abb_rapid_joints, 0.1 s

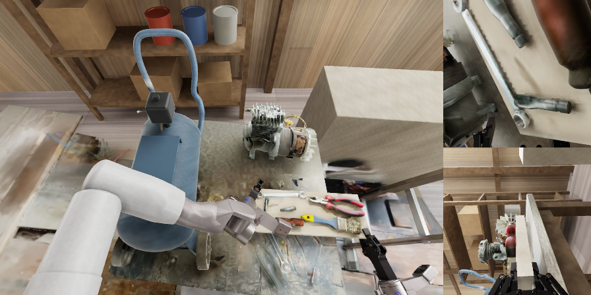R joints -39 25 29 -72 97 36 51, 278 -470 51, 98 20 0, 0 1 -100, 19. L joints -83 3 124 -97 -31 57 5, 423 -106 62, 61 -30 -73, -58 46 -67, 70. Camera 145 3 800, 54 3 -84, 2 -100 -2
T_ROB_R: MoveAbsJ [-39.1,24.8,28.7,-72.1,97.2,36.5,51.2], vmax, fine, tool0;
T_ROB_R: g_MoveTo 19.0;
T_ROB_L: MoveAbsJ [-82.7,2.5,123.8,-96.7,-31.1,56.7,5.2], vmax, fine, tool0;
T_ROB_L: g_MoveTo 70.2;

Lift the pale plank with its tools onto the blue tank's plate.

T_ROB_R: MoveAbsJ [-40.9,23.8,29.8,-77.0,98.7,37.0,48.8], vmax, fine, tool0;
T_ROB_R: g_MoveTo 0.0;
T_ROB_L: MoveAbsJ [-84.8,3.9,123.1,-99.0,-31.2,56.0,4.5], vmax, fine, tool0;
